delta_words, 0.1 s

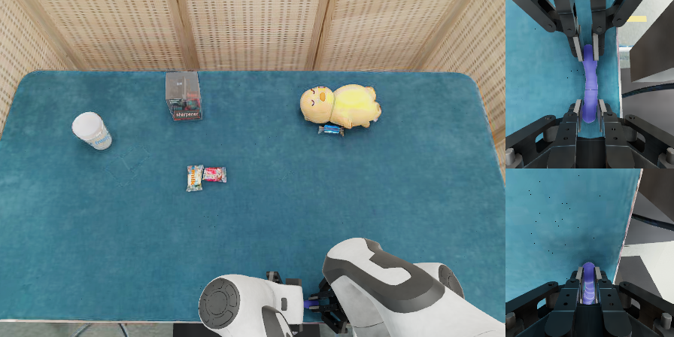R 133 830 -7, -49 87 -8, 0 -9 -100, 12. L 52 831 -8, 34 94 -1, -3 0 -100, 18. Camera 858, -2 93 36, 100 2 0

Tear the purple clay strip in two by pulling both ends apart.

R right 4 up 23 away 1 cw 1 close 11 L left 17 up 23 away 1 ccw 1 close 18
